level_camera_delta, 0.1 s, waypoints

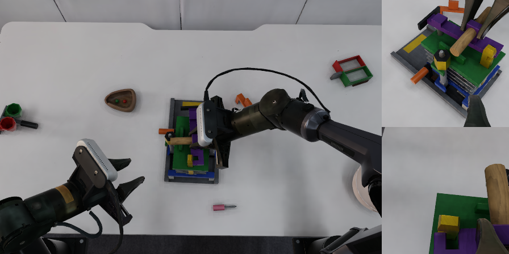R 11 682 250, -71 71 -2, -5 -1 100, 24. L -119 603 152, 63 59 51, 64 -2 -77, 40. Camera 858, 0 92 38, 100 0 0

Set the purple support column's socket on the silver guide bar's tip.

R493500500498512500476 L499501500500500500501
